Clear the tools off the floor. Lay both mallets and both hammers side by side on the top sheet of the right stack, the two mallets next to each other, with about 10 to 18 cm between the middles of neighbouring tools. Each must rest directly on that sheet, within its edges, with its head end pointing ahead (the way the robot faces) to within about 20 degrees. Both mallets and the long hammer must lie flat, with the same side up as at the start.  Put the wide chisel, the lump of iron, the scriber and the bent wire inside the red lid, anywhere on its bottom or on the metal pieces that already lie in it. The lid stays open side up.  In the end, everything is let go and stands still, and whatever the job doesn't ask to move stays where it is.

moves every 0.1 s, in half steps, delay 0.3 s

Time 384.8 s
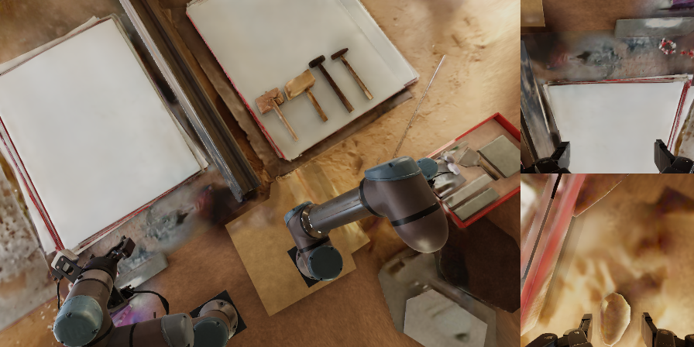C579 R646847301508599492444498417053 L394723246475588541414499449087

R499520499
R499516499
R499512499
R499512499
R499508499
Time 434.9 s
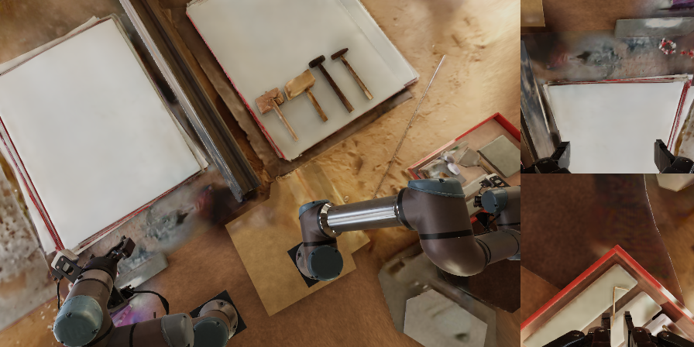C579 R713817280499600499401500516016 L394723246475588541414499449087

R500476500
R500488500
hold
hold
R500506500
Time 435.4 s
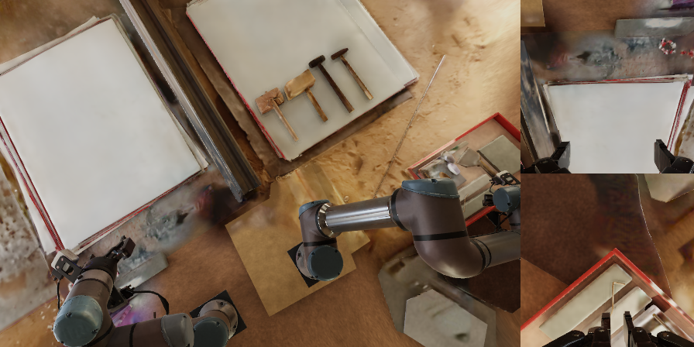C579 R713806280500600499401500516016 L394723246475588541414499449087

R500508500
R500508500
R500508500
R499506499
R499506499
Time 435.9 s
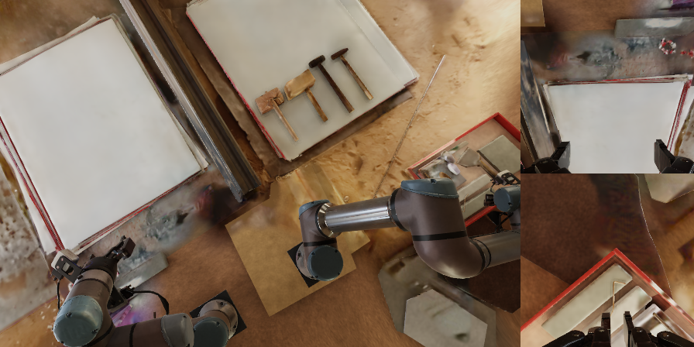C579 R713805281500600499401500516016 L394723246475588541414499449087

hold
hold
hold
hold
hold
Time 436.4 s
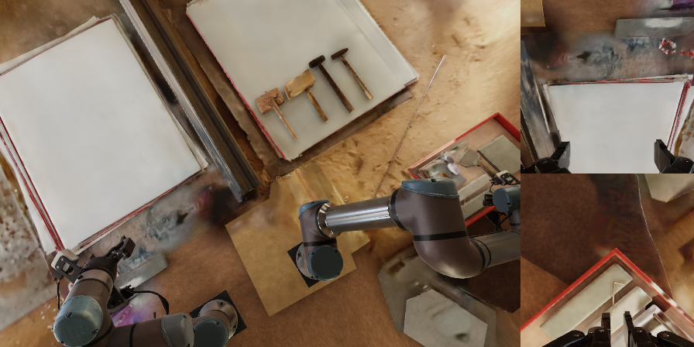C579 R713806280500600499401500516016 L394723246475588541414499449087

hold
hold
hold
hold
hold
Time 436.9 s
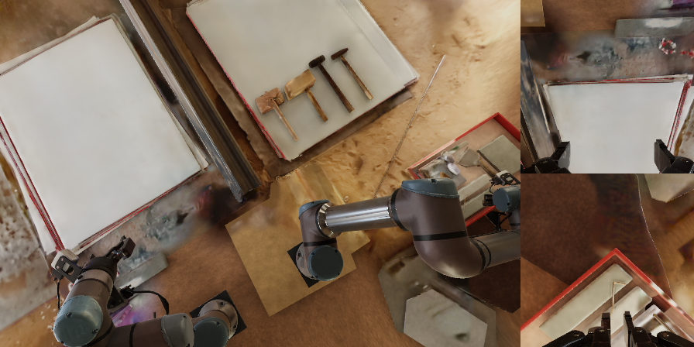C579 R713806280500600499401500516016 L394723246475588541414499449087

hold
hold
hold
hold
hold
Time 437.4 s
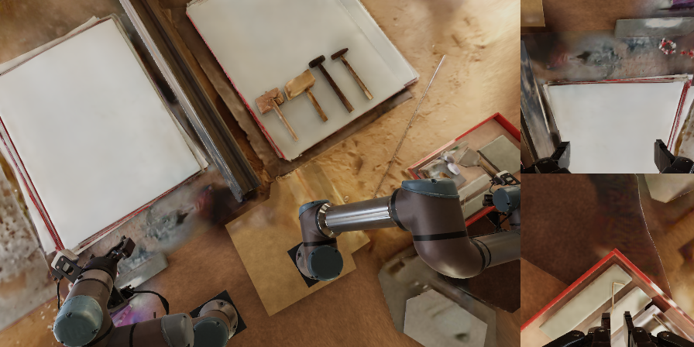C579 R713806280500600499401500516016 L394723246475588541414499449087

done
